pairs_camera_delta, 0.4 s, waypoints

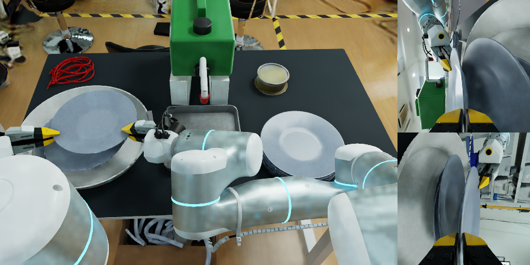R -207 -3 955, -88 -5 47, -31 -68 -66, 5. L -404 7 946, 89 -15 44, -22 69 69, 3. Camera 845, 1 -63 -78

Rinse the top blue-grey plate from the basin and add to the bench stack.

R: position x=+27 y=+1 z=-2 rotation rx=-0.4 ry=-0.1 rz=+0.2 grip=-5 | L: position x=+28 y=+1 z=-3 rotation rx=-0.5 ry=+0.0 rz=-0.1 grip=-3
